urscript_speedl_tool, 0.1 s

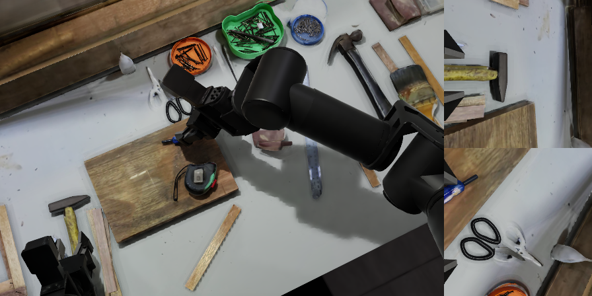R -69 905 325, -45 86 22, 46 2 89, 81. L -304 914 62, -23 71 67, 95 0 32, 38. Camera 968, 0 96 28, 100 0 0

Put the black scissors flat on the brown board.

speedl(in_tool([0.037, 0.019, 0.036, -0.35, -0.06, 0.60]), a=5) # right
rq_move(59) # right
speedl(in_tool([0.000, 0.000, 0.000, 0.00, 0.00, 0.00]), a=5) # left
rq_move(165) # left
